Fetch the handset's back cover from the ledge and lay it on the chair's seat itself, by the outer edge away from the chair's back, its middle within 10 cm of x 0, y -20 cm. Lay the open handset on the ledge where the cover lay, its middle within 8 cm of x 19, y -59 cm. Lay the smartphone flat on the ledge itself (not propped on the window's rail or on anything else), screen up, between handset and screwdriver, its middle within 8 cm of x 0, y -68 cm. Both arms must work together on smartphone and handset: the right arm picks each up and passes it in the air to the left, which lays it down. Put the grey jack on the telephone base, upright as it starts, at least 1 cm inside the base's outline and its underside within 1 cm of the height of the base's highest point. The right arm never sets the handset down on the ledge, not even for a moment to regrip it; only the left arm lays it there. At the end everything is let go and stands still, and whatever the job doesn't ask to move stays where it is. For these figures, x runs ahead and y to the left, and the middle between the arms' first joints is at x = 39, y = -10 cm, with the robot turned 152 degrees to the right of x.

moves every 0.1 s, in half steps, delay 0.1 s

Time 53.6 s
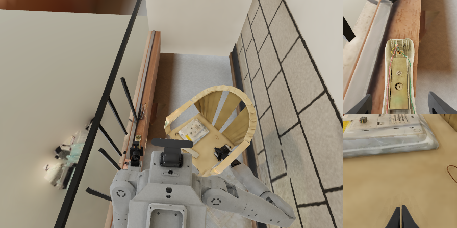C560 R591862377451539578585505552002e641779249 L426867387491555583600508506057e433825233

R537502487496516498500e483508461
R539504485494516499500e483506463
R539504483494514499500e483506463
R537502483496512498500e483506465
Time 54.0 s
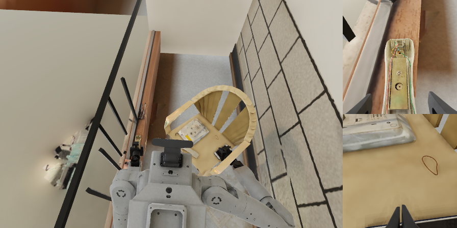C560 R599861376460542581590504542002e638780242 L426867387491555583600508506057e433825233

R537502483496512498500e485504469
R535504483496512496500e486502471
R533502483496512496500e488500473
R529502484498510498500e488500477
